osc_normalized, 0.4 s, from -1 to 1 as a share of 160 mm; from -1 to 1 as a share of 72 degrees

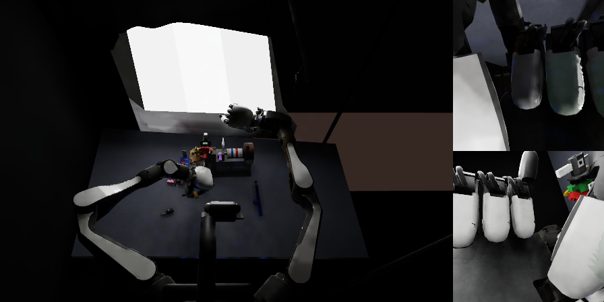R 651 -41 236, 29 43 -85, -8 -88 -47, 59, tips 28 116 72, 31 33 77, 19 75 5, 35 73 -7, 50 72 -24. L 381 109 65, -53 -3 -84, 40 -89 -22, 15, tips 38 -98 65, 37 -56 67, 19 -76 8, 34 -73 -5, 46 -74 -24. Camera -130 -3 1137, 57 -1 -82, 0 -100 2

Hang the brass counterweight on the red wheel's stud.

[0.000, 0.000, 0.000, 0.000, 0.000, 0.000, -0.35, 0.000, 0.000, 0.000, 0.000, 0.000, 0.000, 0.000, 0.000, 0.000, 0.000, 0.000, 0.000, 0.000, 0.000, 0.000, -0.002, 0.005, -0.009, -0.001, -0.004, 0.005, 1.00, 0.000, 0.000, 0.000, 0.000, 0.000, 0.000, 0.000, 0.000, 0.000, 0.000, 0.000, 0.000, 0.000, 0.000, 0.000]
